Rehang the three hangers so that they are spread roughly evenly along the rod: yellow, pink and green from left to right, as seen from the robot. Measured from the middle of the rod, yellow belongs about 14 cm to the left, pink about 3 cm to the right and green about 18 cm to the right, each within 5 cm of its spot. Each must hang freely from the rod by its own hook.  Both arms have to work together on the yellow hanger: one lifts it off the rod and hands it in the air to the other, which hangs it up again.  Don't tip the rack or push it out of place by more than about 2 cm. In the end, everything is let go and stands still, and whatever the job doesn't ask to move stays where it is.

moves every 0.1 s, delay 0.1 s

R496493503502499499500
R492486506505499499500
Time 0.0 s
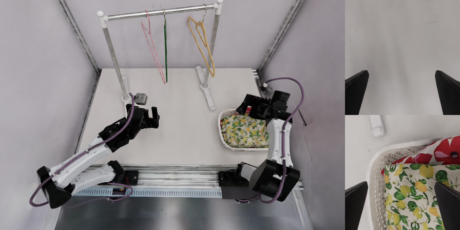C561 R591695367480567571595532497086 L473684356527546585596486477087

R482469514510498497487
R473453521516497495487
R467436526522497494479
R467427528526499493488
R468424526527500493482
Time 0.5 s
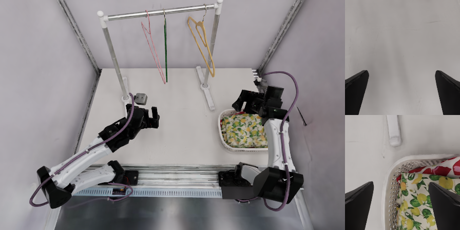C561 R581684372476560576595529507067 L473684356527546585596486477087

R468424524528501494490
R468423520528502494490
R469422516529503494500
R469418511530503494500
R470416507531504495500
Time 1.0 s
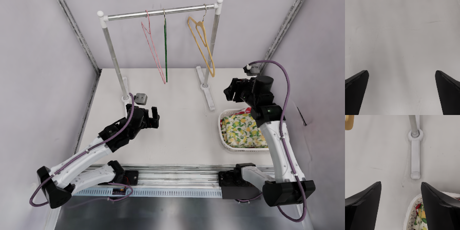C561 R564661377473539588596518522051 L473684356527546585596486477087

R474417503531504495500
R477419500530504495500
R486432500526505496500
R493444500521506497500
R501463503515506498500
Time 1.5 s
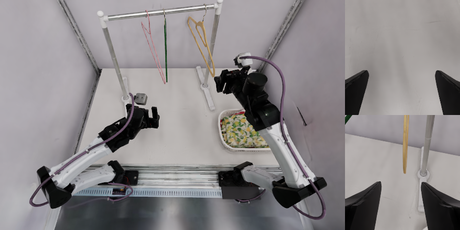C561 R550637376470514594595505530051 L473684356527546585596486477087

R505476504510506498500
R506484505507505499500
R505486504506504500500
R503486503506503500500
R502486503506502501500
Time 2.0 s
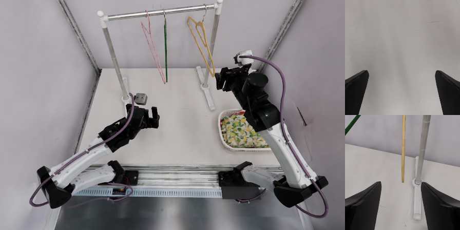C561 R550633376473509596596501527051 L473684356527546585596486477087

R502487502505502501500
R501491502504501501500
R501495501
hold
R499502500
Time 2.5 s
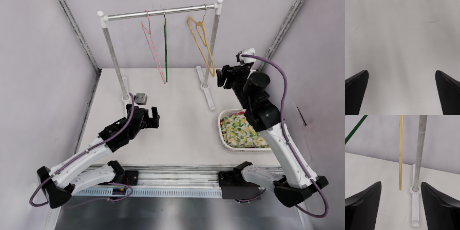C561 R551628377475503597597501525051 L473684356527546585596486477087

R499503500
R499504500
R499504500
R499504500
R499504500
R499503500
R500503500
R500503500
R497504508
R495504515
R491503529
R489498539
R490490540
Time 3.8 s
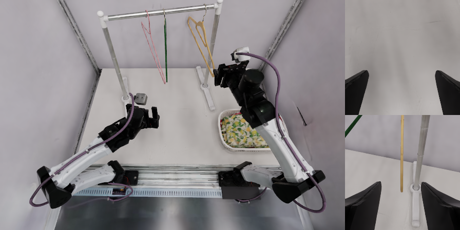C561 R548633382475507597597500525051 L473684356527546585596486477087

R492488541504500502500
R492487540505499502500
R491487541505499502500
R491492543505499502500
R491496543505499502500
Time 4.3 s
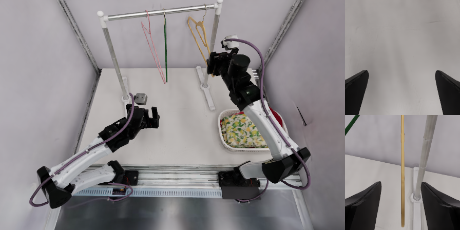C561 R543635399476509597597500524051 L473684356527546585596486477087

R493496537505498502500
R494495535505498502500
R495492534505499502500
R496488528506499502500
R497489522506499502500
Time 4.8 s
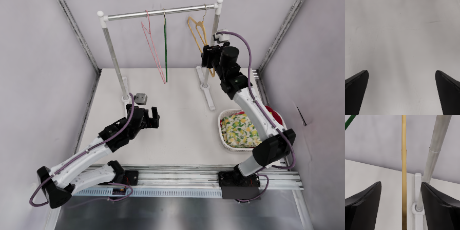C561 R539640414476510597597500524051 L473684356527546585596486477087

R501488512505499502500
R503485507505499502500
R504483504505499501500
R504484503504499501500
R504487503504499501500
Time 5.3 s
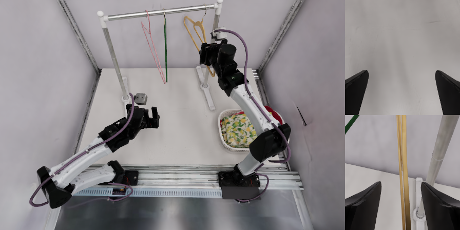C561 R538640417476508597597500524051 L473684356527546585596486477087

R504488503503499501500
R504491502503500501460 L502498502501503499500
R502494501502500501460 L505496505502505499500
R500497500501500500460 L510491510505512497490
R499499500500499500487 L516485515507519495490
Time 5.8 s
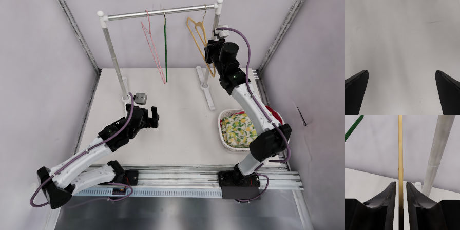C561 R539637418475505597597500525009 L472684357527546585596486477086

R500496499500500500494 L521481516510525494484
R500493498 L525477515512529493491
R501486494 L527475509513533493486
R502482490 L526474505514534492491
R504481482 L522473501514535492486
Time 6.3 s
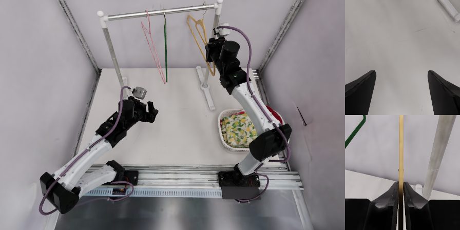C561 R539634418475503597597500525005 L474680363547538580588483456065

R504483476 L521472496515536492492
R506491464498499499496 L519472492515537492491
R508492452 L517471488515537492495
R509501447501494500496 L515471486515535492500
R507515448500489500496 L514470484515534492500
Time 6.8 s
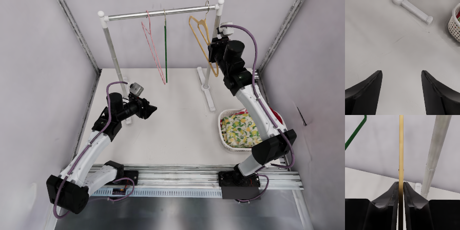C561 R541631411475504597597500525005 L477675365573526563568482429051

R504524460500488500496 L513470484515530493500
R500530470501484501496 L510469485515528493500
R501533475503483501496 L508468486515526493500
R500532474504481502496 L505467487515525493500
R498527470506479502496 L504468486515525493500
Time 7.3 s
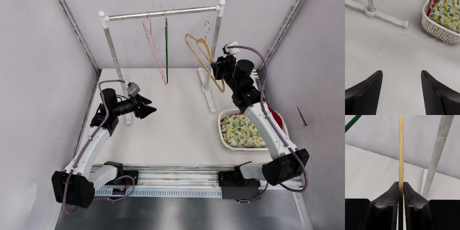C561 R545645398461509592592501539005 L478671362589516543545484412050

R495520468508477503496 L503469485515526493500
R494515470508477503496 L503472485514525494500
R492517468507475503496 L502472484514526494500
R491520466507474502496 L501473483514526494500
R490517469506477502496 L500476485512522495500
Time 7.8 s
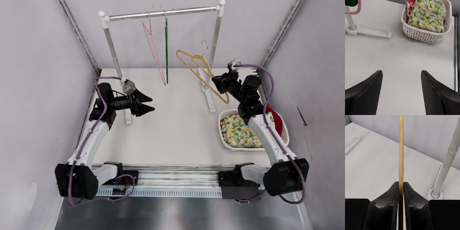C561 R546658389441506581581503559005 L479665360597506522523490403050

R489517466505475501496 L500479486511519496500
R487514464506473501496 L500482487510517496500
R486516460505470501496 L499485489508513497500
R485518457503469501496 L499489492505509498500
R482514455503467501496 L499490494504506498500
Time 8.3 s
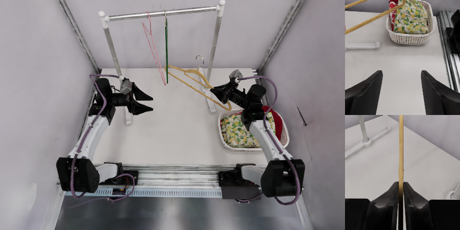C561 R545666379421503561561502579005 L479661357600501506506497400050

R481513456502467500496 L499490495504505499500
R482512457500468500496 L499491496504504499500
R483513461498470500496 L499493496502504499500
R488512468497477500496 L499494497502503499500
R490510472497480500496 L500496498
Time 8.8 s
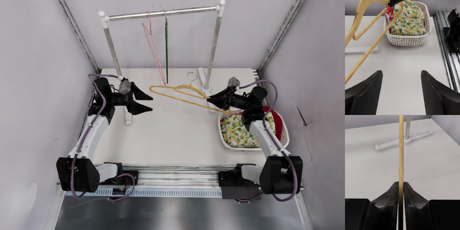C561 R539668367404500529529498596005 L479659356600500502502500400050

R491508476496484500496
R491508479496485500496
R492508481495487500496
R493507484495489500496
R492505484495490500496 L500502501
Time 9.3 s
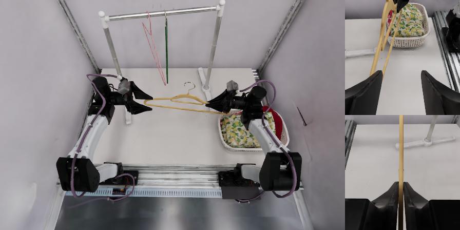C561 R538668360401500512512496599005 L479658355600499500500503400050

R491504484494490499496 L500503501
R491503485494490499496 L500503500
R493504489493493499496 L500503500
R495507492492495500496 L500503500
R496510493491497500496 L500503500
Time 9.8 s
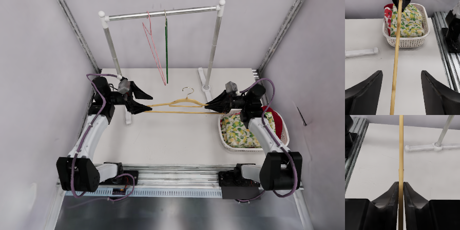C561 R536667357400500502502492600005 L479657356600499500500502400050

R496509494491498500496 L500503500
R496508494491499500496 L500503500
R496508494492499500496 L500502500
R497508495492499500496
R499508496493500500496
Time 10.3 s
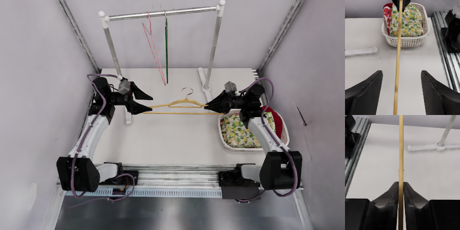C561 R535667356400500501501494600005 L479658355600499500500501400050

R500506498494500500496
R500504499496500500496
hold
hold
hold
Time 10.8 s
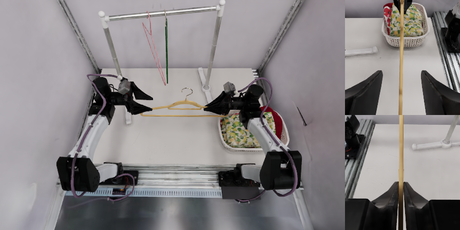C561 R535669355400500500500500600005 L479658355600499500500501400050

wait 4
L500506500
L501513500
L501527501
L502536502
L502531503
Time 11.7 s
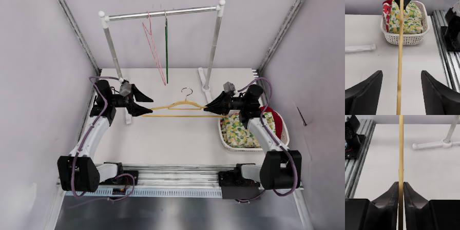C561 R535669356400500500500501600005 L479664355600500501501498400050

L503533505503501500500
L503534506504501500500
L503532506504501500500
L502534504504501500493
L502532504505501499493
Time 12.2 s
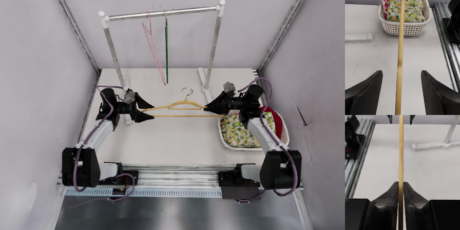C561 R535669356400500500500501600005 L479678355600500501501496400050

L502526503505501499492
L502520503505501499500
L502507503505501499500
L502500503505501499500
L502498502503501500500
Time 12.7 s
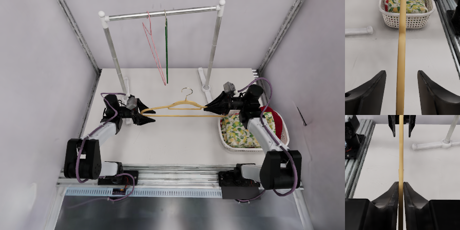C561 R535669356400500500500501600005 L479687356600500501501499400041

hold
hold
hold
L501500500499501500460
L502499501500501500460
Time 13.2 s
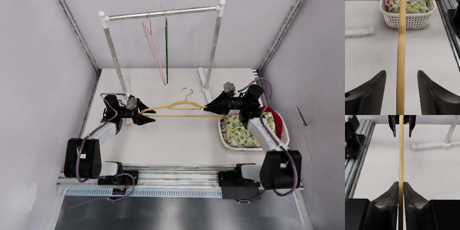C561 R535669356400500500500501600005 L479687356600500501501500400035

L501497501501501500472
L501497501
L501497501
L501497501
L501498501
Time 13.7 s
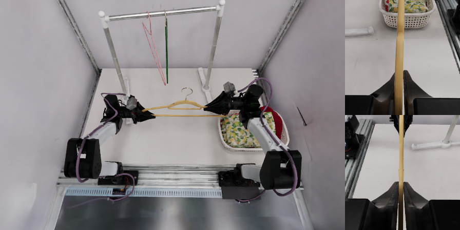C561 R535669356400500501501500600005 L479687356600500501501500400005

L501498500
R500500499499500500536 L501498500
R500500499500500500536 L501498500
R500500499500500500531 L501498500
hold
